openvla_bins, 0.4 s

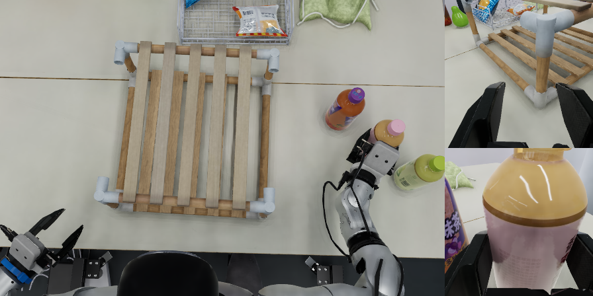R 341 -19 896, 52 -74 43, 85 50 -15, 54. L -295 141 813, 61 -68 42, 77 63 -9, 46. Camera 947, 0 -26 -96

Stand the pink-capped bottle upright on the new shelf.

84 124 75 127 122 108 137 128 128 128 128 128 128 144
